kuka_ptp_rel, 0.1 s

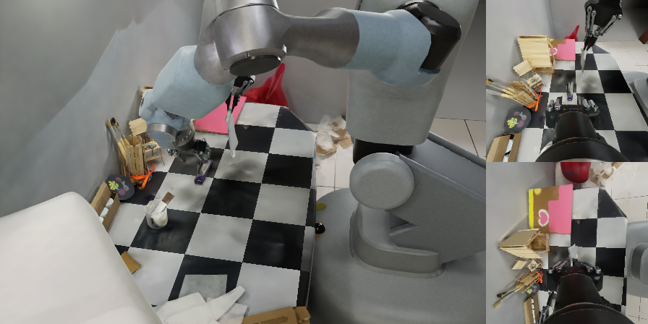R joints -103 -78 61 119 -87 33 8, 394 -91 145, 19 0 -98, -98 0 -19, 8. L joints 127 51 -65 -95 -69 3 32, 452 77 88, 0 -57 -82, -100 0 0, 52. Camera 152 1050 817, 14 -80 -59, -98 -18 0

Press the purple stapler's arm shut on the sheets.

R: PTP_REL {A1 0.47, A2 0.30, A3 0.01, A4 0.57, A5 0.01, A6 -0.01, A7 2.56}
R: GRIP(2.0)
L: PTP_REL {A1 0.05, A2 0.05, A3 -0.01, A4 0.01, A5 0.02, A6 -0.01, A7 -0.01}
